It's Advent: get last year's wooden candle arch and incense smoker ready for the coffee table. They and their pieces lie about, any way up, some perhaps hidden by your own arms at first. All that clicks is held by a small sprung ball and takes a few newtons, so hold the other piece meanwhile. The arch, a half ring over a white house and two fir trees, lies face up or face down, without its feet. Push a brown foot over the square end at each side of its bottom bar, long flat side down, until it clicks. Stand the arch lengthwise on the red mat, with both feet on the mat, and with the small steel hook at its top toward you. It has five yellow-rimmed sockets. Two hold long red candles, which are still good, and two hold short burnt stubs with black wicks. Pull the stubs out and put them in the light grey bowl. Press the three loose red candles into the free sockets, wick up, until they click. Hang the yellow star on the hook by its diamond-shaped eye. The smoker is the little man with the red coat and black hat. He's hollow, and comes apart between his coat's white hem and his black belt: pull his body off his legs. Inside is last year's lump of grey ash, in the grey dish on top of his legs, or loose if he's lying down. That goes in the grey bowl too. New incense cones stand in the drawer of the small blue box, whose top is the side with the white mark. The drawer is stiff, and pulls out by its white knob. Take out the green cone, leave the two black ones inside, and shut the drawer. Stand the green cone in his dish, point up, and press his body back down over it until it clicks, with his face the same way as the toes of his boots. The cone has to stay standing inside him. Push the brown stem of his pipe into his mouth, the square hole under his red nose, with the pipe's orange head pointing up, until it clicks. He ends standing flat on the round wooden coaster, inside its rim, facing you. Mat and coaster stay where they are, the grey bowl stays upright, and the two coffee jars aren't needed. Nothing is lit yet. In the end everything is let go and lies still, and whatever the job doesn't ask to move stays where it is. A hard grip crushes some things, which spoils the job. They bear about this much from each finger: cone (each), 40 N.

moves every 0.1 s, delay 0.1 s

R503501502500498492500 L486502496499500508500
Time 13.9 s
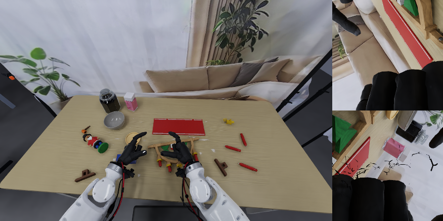C548 R502649324404494529473478406097e577614214 L477645322598490517486526595094e416611207

R505501504499496484500 L472504491497500516500
R503497504500497490500 L478502493498500512500
R502496504500497491500 L479501493499501512500
R504501504499496485500 L472504490497501516500
R503497504501497490500 L479502494498500511500
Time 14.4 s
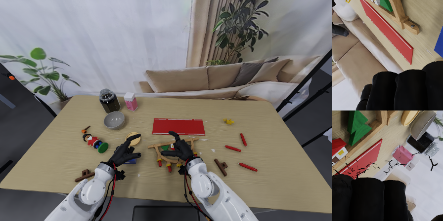C548 R504650325404515524473481405097e581613217 L467647319598513517480526595094e408605204

R502497504500497490500 L480501493498500512500
R504501504499496484500 L472504490497500517500
R502496504500497490500 L479501493499500511500
R501497503500496490500 L480502493498501511500
R504501504499495484500 L472504490497501517500
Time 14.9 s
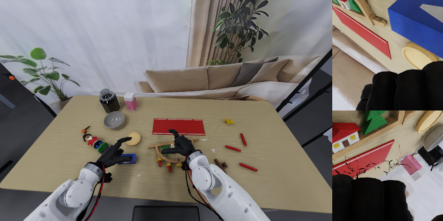C548 R506651327409538518475486404097e586611222 L454649315592537516474524594094e399597200

R503497504500497490500 L479501494499500512500
R502497504500497490500 L481502493498500511500
R504502503499496485500 L472504490497500516500
R502497504501497490500 L480502494498501511500
R501497504500497490500 L480502493498501511500
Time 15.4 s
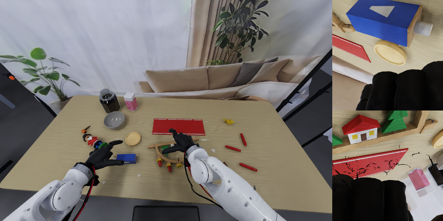C548 R509651329418556513478490403097e590610229 L443650312581557514469521593094e392589199

R504501504499496485500 L472504490497500517500
R502497504500497490500 L480502493498500512500
R501498503500497490500 L481502493498501511482
R504501504499495484500 L472504491497501516482
R502499504500496490500 L480502493498500511494
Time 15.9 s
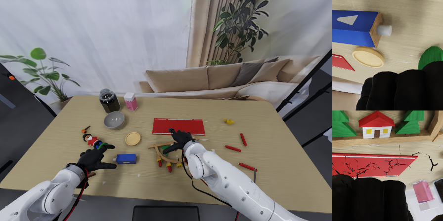C548 R511652331433574507481493402097e591608237 L431651308565575511465517592080e387582199

R501498504500497490490 L481502492498500511487
R504501504499496484490 L472504490497500517486
R502499504500497490500 L481503494498501512500
R502500504500497490495 L481503493498501511496
R505503504499496484494 L472504490497500516495
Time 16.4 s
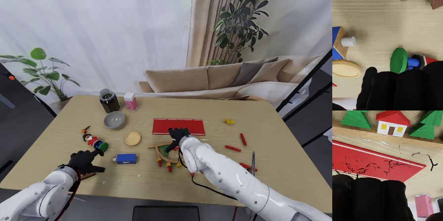C548 R513652332449586503486495401086e592605246 L419653305546589508462512592061e383574200

R502499505500497490500 L481502493498500511500
R501500504500497490496 L482502493498501511500
R505503504499496484500 L472504491497501517500
R501500503499497490500 L480503493498500511500
R501500504499497490500 L481503493498500511500
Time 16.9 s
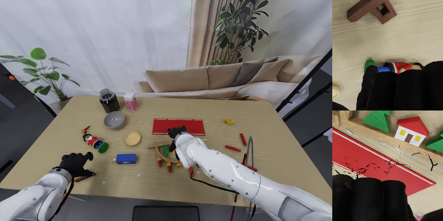C548 R515653334471596500491497400077e590603255 L407655301522597504460506592057e380568202

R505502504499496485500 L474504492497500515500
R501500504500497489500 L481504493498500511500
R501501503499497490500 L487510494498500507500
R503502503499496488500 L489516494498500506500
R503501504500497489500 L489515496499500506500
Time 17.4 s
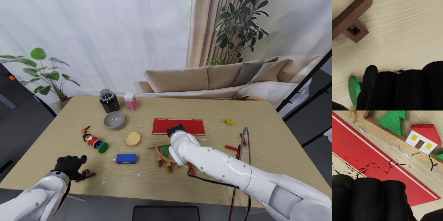C548 R517653336491600497496497400077e586601262 L398657298504600500460501591057e378566204

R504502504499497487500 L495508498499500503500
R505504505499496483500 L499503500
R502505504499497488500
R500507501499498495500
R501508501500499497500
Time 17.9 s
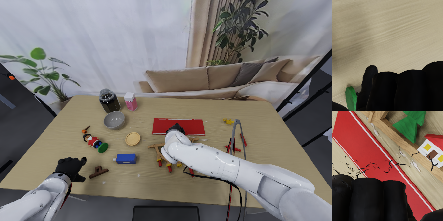C548 R519655338513599496500496400077e581600268 L396660297501600500460501591057e378567206

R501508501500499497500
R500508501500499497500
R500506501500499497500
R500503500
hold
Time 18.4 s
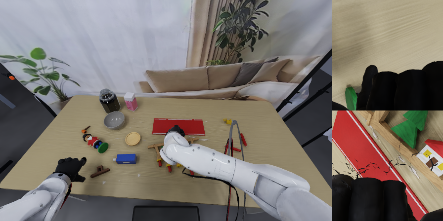C548 R519659338518598496501496400077e579601268 L396661297501600499460501591057e378567206

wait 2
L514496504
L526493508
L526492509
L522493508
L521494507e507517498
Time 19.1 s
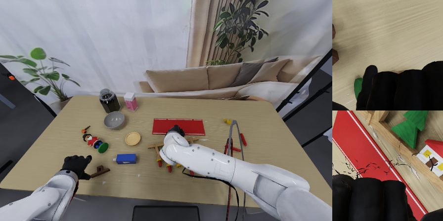C548 R519659338518598496501496400077e579601268 L403659299500600499459501591057e378570209

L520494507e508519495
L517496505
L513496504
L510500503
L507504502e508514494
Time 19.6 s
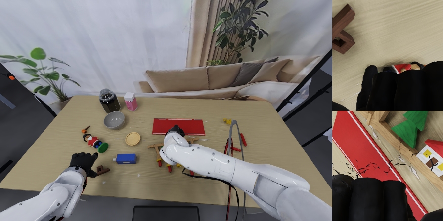C548 R519659338518598496501496400077e579601268 L411657301500600499460501591057e380576209

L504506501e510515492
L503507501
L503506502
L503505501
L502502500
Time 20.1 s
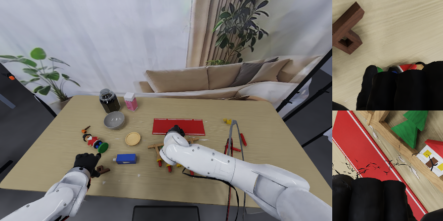C548 R519659338518598496501496400077e579601268 L413660302500600499459501591057e383581207

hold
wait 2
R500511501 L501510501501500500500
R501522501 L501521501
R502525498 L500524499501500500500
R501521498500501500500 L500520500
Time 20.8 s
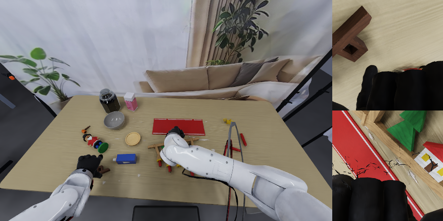C548 R520664339518598496501496400077e578602268 L413665302500600500460500591057e386584207

R500514499 L500514500
R499510498 L500509501
R499507499500500501495 L500504501501500501460
R499506499500500501495 L500502501501500501460
R500504499500500501494 L500501500500500500470
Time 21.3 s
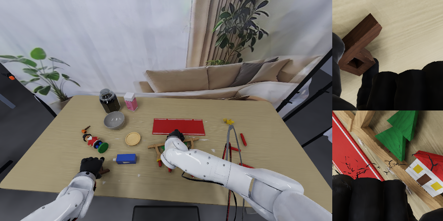C548 R520669339518598497501496400071e577603266 L413671302499600501459498591036e388588206

R500503499 L500501500500500500470
R500503499500500500493 L500501500500500500470e503502496
R500503499500501500495
R500502498500501500460 L499490499
R500502498500500500460 L499478499
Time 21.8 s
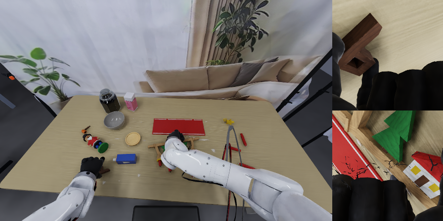C548 R520670339518598497501497400059e577603266 L413670302500600501459499591036e389588206

R500501499500500500460 L500470502
R500501499499500500460 L501471502
R500501499499500500460 L501481501
R500495499 L501492501
R500489499 L500498500
